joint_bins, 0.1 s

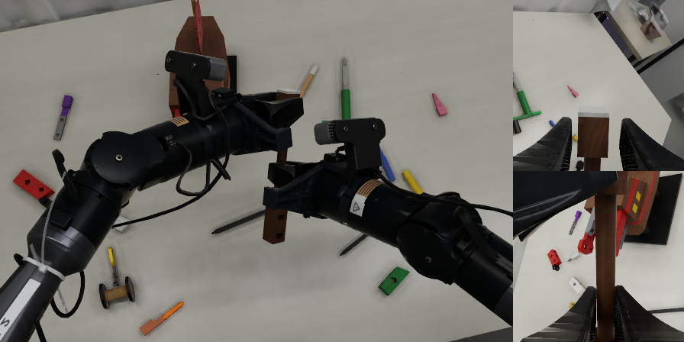R joints 37 77 -53 20 20 22, 298 -45 253, 57 56 -60, 20 -80 -56, 12. L joints -31 97 -77 -70 32 40, 362 -50 304, 41 -82 -40, -56 -57 60, 34. Camera 76 18 904, 33 -4 -94, -13 -99 0

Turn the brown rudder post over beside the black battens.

128 128 128 128 128 128 0 129 128 129 124 129 132 85
